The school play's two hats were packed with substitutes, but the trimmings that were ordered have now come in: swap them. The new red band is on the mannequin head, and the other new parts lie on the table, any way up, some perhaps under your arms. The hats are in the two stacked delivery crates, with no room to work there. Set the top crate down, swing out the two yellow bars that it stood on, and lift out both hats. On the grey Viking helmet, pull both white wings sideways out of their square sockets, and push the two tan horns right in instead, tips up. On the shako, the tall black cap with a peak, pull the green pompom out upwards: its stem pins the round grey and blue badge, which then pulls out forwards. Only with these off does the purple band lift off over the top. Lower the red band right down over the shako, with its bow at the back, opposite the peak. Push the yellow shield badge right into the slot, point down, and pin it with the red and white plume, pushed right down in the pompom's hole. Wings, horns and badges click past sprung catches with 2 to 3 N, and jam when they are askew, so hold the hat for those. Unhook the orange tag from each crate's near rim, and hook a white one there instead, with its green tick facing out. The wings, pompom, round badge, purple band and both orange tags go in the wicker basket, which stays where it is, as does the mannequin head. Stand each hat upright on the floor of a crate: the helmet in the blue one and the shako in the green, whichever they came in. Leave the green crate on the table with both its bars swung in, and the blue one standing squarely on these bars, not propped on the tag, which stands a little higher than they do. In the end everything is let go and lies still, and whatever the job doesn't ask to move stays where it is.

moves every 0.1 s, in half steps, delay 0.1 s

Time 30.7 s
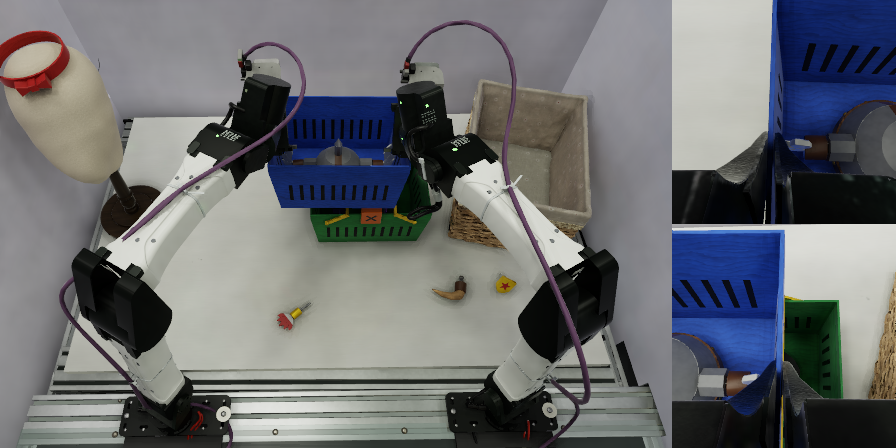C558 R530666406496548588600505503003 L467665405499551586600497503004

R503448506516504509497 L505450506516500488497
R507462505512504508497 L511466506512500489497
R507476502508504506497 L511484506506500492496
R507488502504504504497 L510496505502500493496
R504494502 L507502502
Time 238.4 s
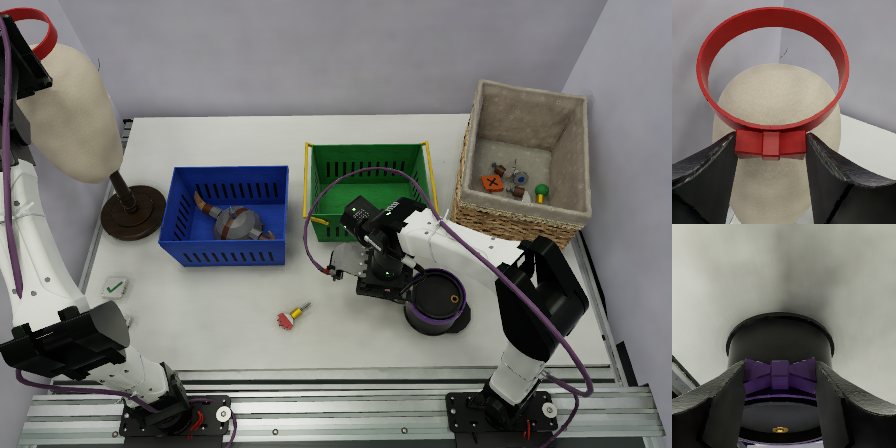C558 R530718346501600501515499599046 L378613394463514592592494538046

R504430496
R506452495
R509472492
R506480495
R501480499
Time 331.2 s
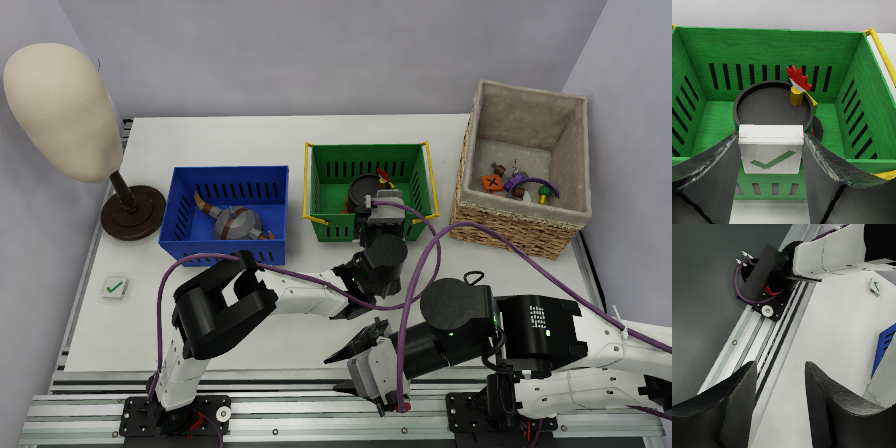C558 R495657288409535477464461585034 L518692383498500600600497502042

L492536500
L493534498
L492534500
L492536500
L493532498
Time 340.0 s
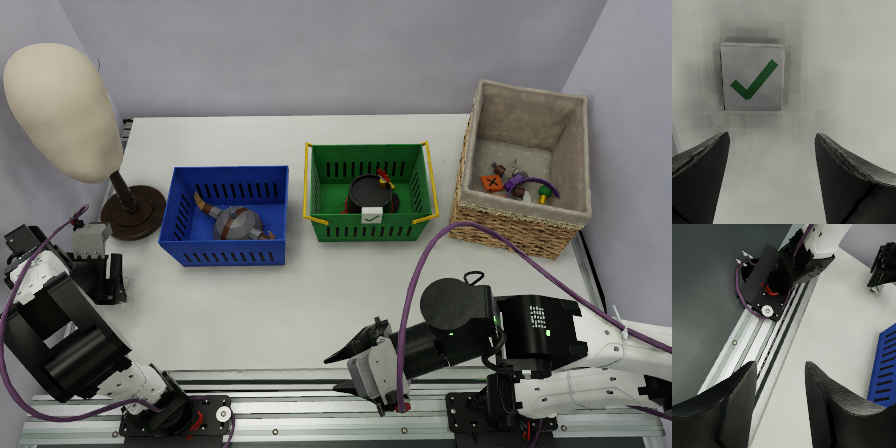C558 R495657288409535477464461585034 L379727348505589545600496498060

L489486518510502505500
L497492511507502502500
L501494504
L503496500
L504498499
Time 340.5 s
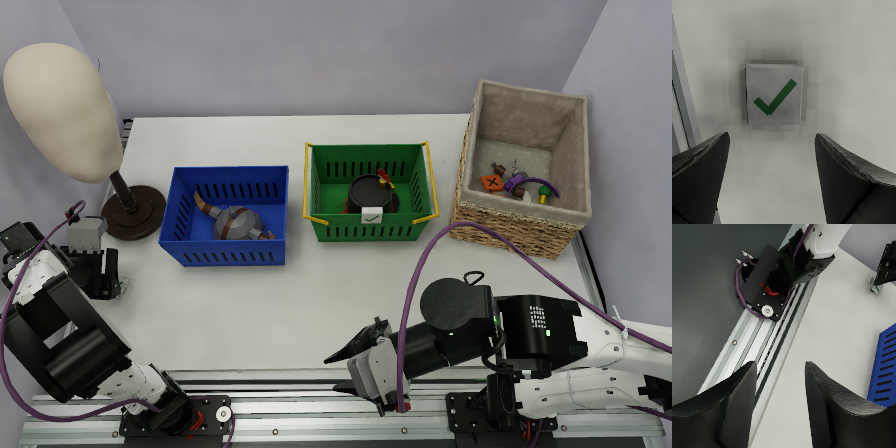C558 R495657288409535477464461585034 L376725351503587550600499496060

L503498497
L503498497
hold
hold
L503500497
L503502497
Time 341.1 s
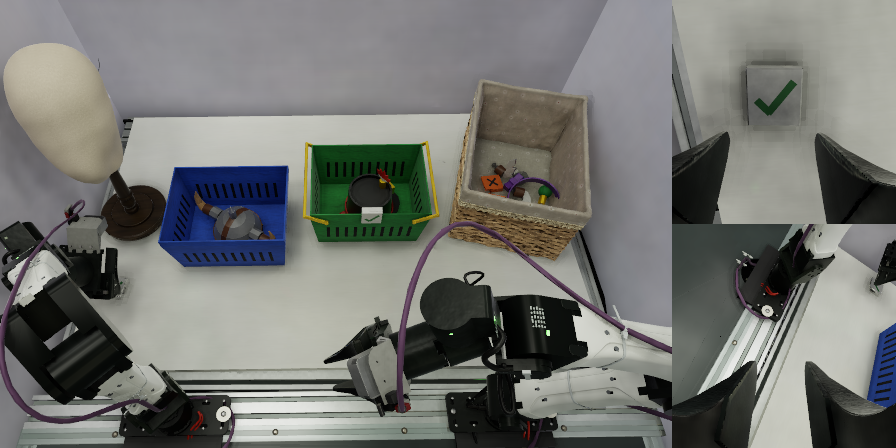C558 R495657288409535477464461585034 L376725351503586551600500495060

L503504497
L503504497
L503516500496498498500
L503528503
L501530504
L501538504
L503542503496498498500
L506544500495498497500
L507546499493498498500
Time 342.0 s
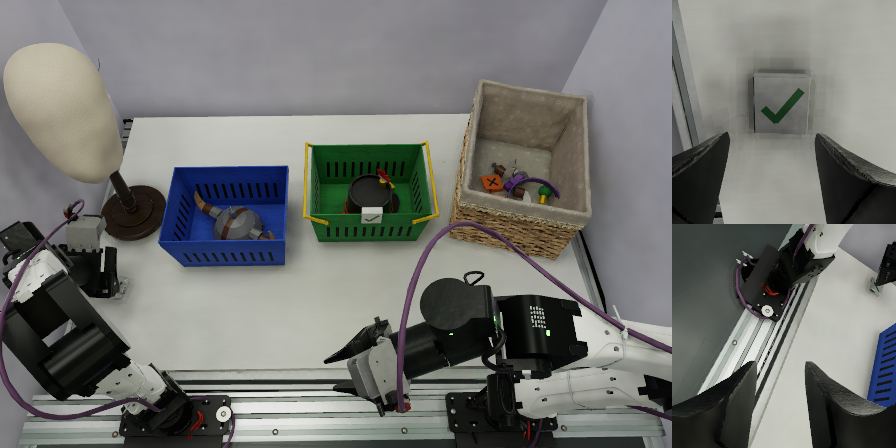C558 R495657288409535477464461585034 L375726353501586552600501496060

L510546499493498498500
L510542499493498498500
L510540496493498498500
L507540496493498498500
L507538493493500498500
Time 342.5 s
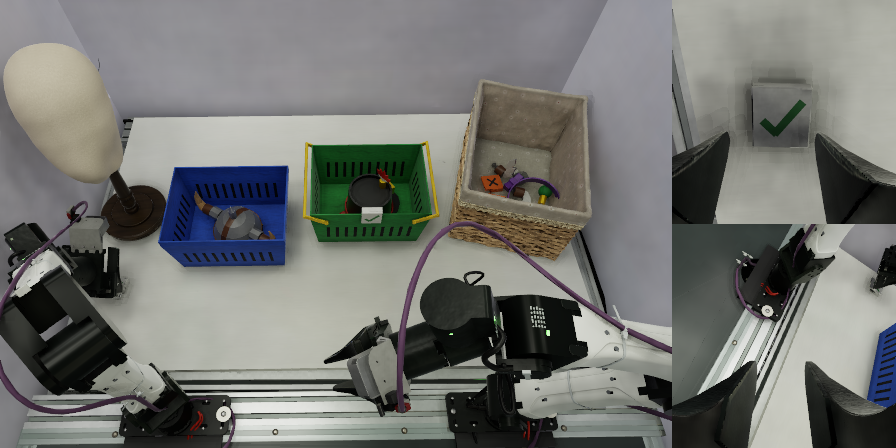C558 R495657288409535477464461585034 L375729354502585552600500497060

L509536492493500498500
L510532491492500500500
L510530491492500500500
L510530491490500498500
L510530491492500497500
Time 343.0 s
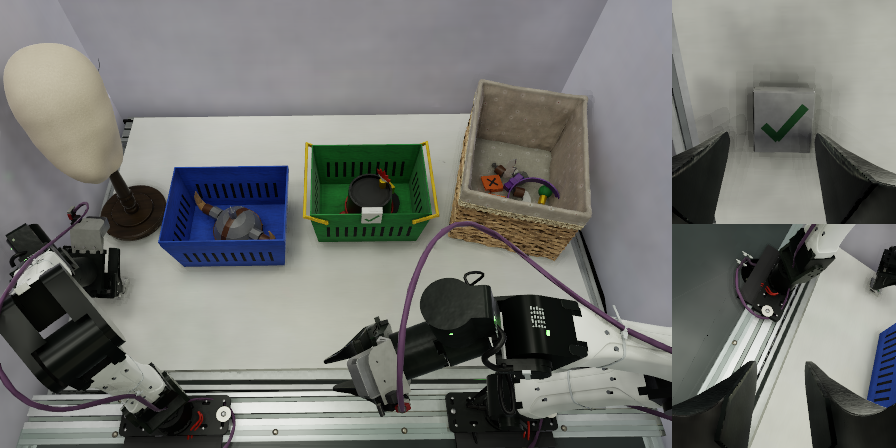C558 R495657288409535477464461585034 L375730354501585552600500497060

L509526489492498497500
L506516492
L500504497
hold
hold
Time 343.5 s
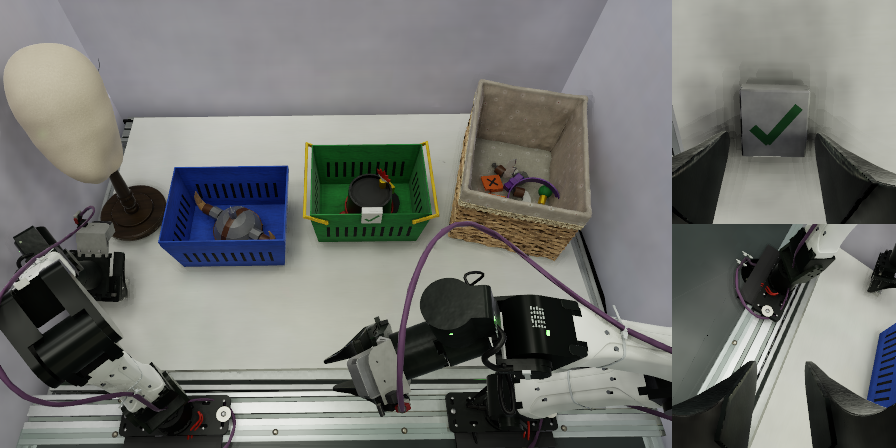C558 R495657288409535477464461585034 L376733353502587549600499497060

hold
hold
R482504522494502500500 L500500500500502500493
R465510545487504501500 L500500500500502500493
R451514565479506500500 L501500501500502500460
R445512571474506504500 L500500500500500500460
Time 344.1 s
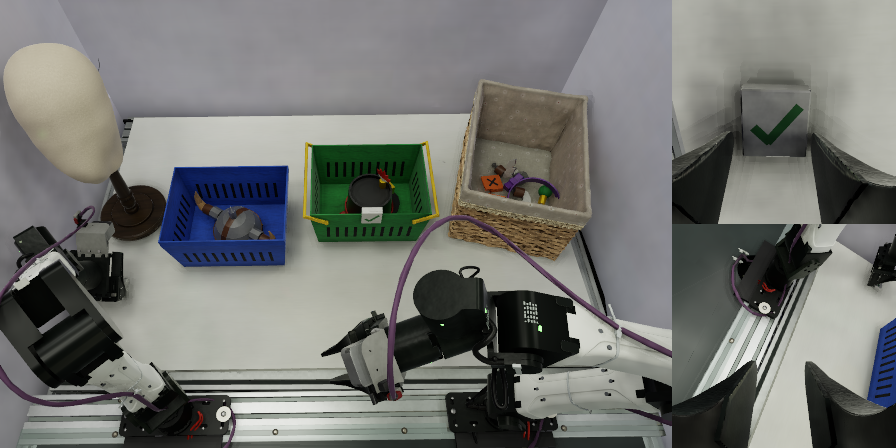C558 R493658293409536480466464587034 L376733353502587549600499497049

R449506560470502508500 L501500501500500500460
R452502554468500510500 L501482501500500500460
R453504556465498509500 L500462500500500500460
R454508560464500508500 L500446500500500500460
R456508561464500508500 L511432488505502503490
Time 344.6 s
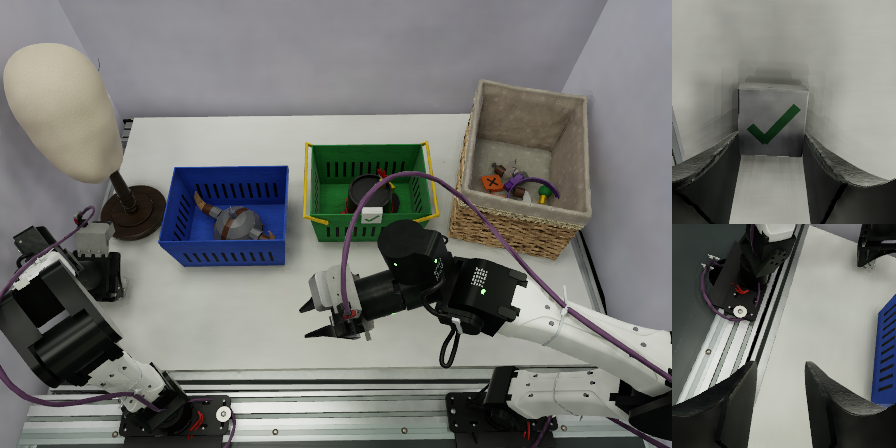C558 R484662310407533482475480595034 L376733353503588548600498497042

R458502564464502511500 L517420480514502506490
R458496564465502512500 L527420468519502510490
R458490567465504512500 L548428460525504507490
R458486567467504514500 L569444454527504503490
R461486567467504511500 L578448455528506502490
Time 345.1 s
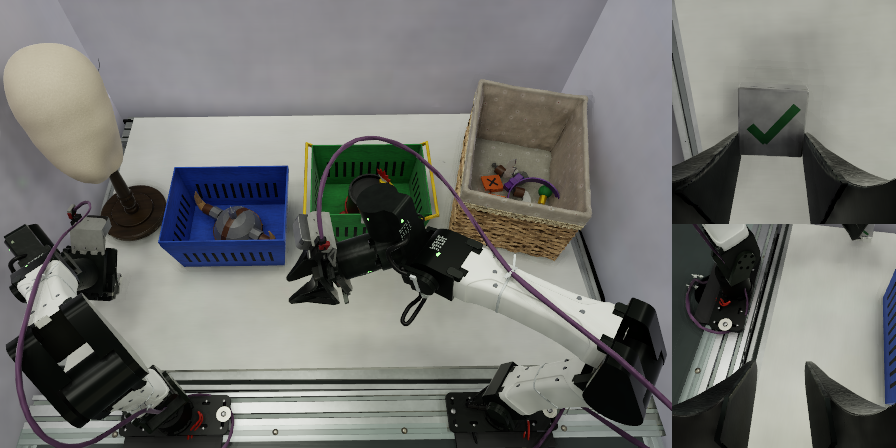C558 R477668326406529484483501599034 L380720349497583556600505497042

R471484545475500511500 L560458471524504500490
R471486545474502510500 L560456486527504497490
R469488552474502510500 L567456497527504494490
R462492566470504508500 L582454496532506493490
R458500576467506508500 L588440505536506495490
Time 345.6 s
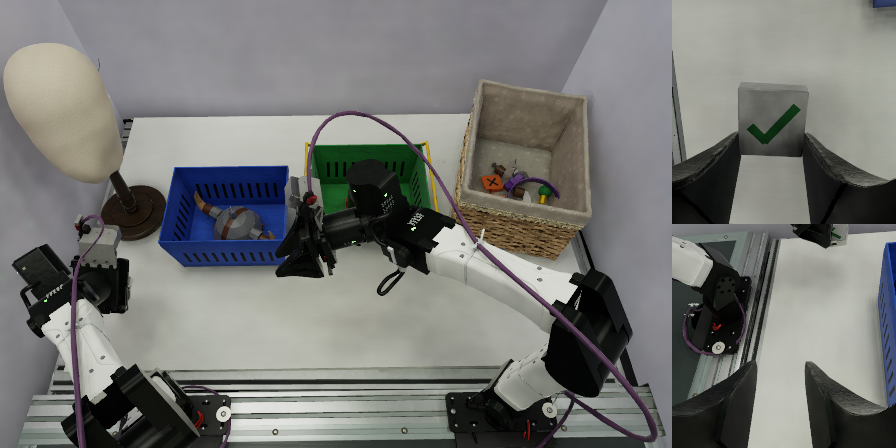C558 R471669338404523484488517598034 L391711344495572569599511497042

R456506577466508507500 L587436513539506495490
R454502571466506507500 L583442517536506492490
R444498561471506507500 L577444520536504489490
R435496547474504507500 L568442525537500491490
R437498535478504506500 L554442527536498495490
